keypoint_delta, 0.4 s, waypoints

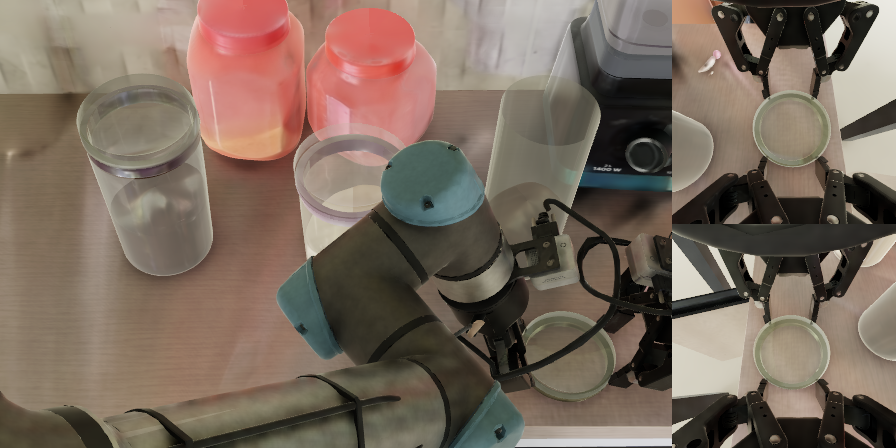R 287 837 469, -38 92 -1, -1 0 100, 60. L 186 839 469, 38 93 0, 1 0 -100, 59. Camera 861, -1 79 61, 100 1 0

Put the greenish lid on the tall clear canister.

R504467502481492504480491495 L489464501520492496521491505
